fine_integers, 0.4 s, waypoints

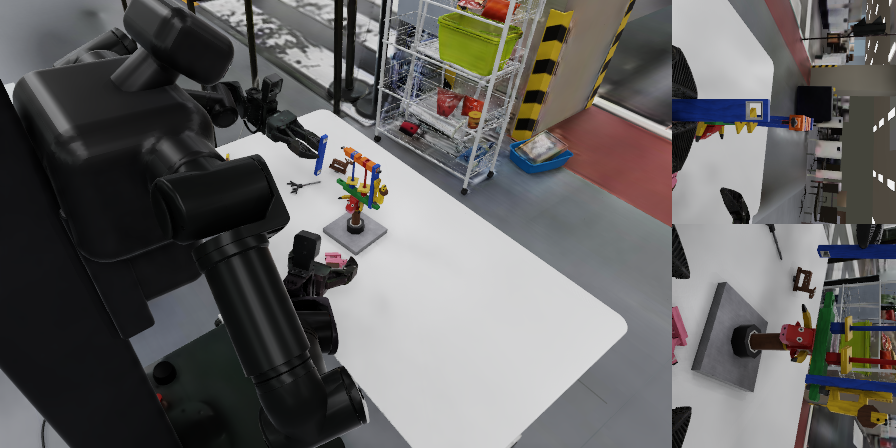R 331 -54 76, 82 48 -31, 51 -86 0, 94. L 446 168 181, 18 -97 -18, -98 -19 4, 18. Camera -163 -689 924, 45 57 -69, 79 -61 1
33114,-5367,7623,-22398,-6095,-16250,9360,44605,16843,18102,15024,-11959,12135,1777

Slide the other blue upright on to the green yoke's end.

33115,-5385,7606,-22415,-6081,-16210,9358,44906,11319,19302,13289,-11544,13040,0
